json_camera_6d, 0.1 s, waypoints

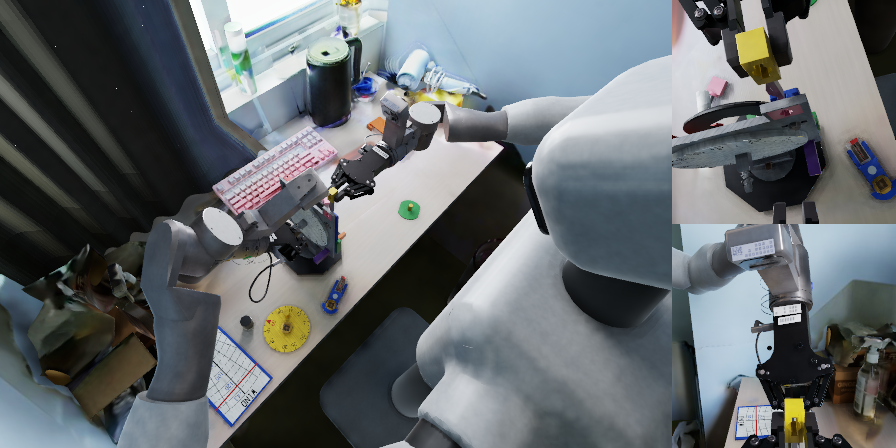R -1 -57 642, -70 60 -38, -71 -60 36, 13. L -73 26 670, 38 2 92, 57 78 -26, 11. Camera 798, 0 -52 -85
{"right": {"position": [-0.001, -0.057, 0.642], "rotation": [0.011, -0.524, -0.852, -0.710, -0.603, 0.362], "gripper": 0.013}, "left": {"position": [-0.073, 0.026, 0.670], "rotation": [0.723, -0.629, -0.286, 0.575, 0.777, -0.256], "gripper": 0.011}}

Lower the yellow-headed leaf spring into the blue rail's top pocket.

{"right": {"position": [-0.001, -0.054, 0.649], "rotation": [0.013, -0.532, -0.847, -0.711, -0.600, 0.366], "gripper": 0.000}, "left": {"position": [-0.074, 0.026, 0.670], "rotation": [0.722, -0.630, -0.286, 0.576, 0.776, -0.256], "gripper": 0.011}}
